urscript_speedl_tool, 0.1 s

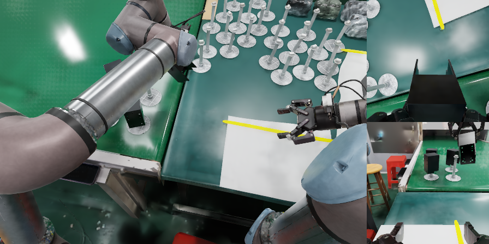R 279 713 429, -85 50 17, 20 0 98, 87. L -60 649 659, 18 97 16, -49 22 -84, 63. Camera 880, -3 85 53, 100 4 0

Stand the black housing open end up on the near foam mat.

speedl(in_tool([0.000, 0.000, 0.000, 0.00, 0.00, 0.00]), a=5) # right
rq_move(1) # right
speedl(in_tool([0.242, 0.039, 0.190, 0.20, 0.73, -0.43]), a=5) # left
rq_move(186) # left
